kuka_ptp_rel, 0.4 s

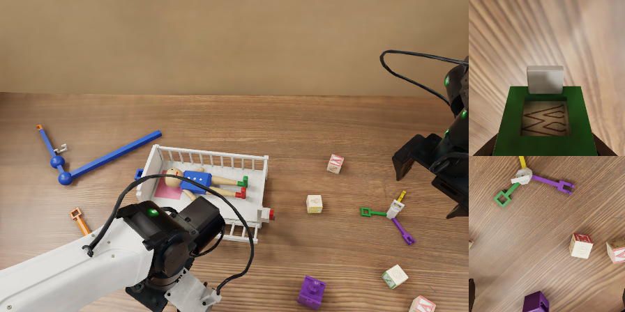R joints -8 103 100 -87 -1 40, 323 -298 192, -1 2 -100, -75 -66 0, 91. L joints -38 82 49 -62 -16 79, 188 162 78, 10 25 -96, -89 45 2, 39. Camera 7 -5 703, 60 6 -80, 5 -100 -4

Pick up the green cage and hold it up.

L: PTP_REL {A1 0.89, A2 2.92, A3 0.44, A4 -0.62, A5 0.79, A6 -9.70}
L: GRIP(27.0)
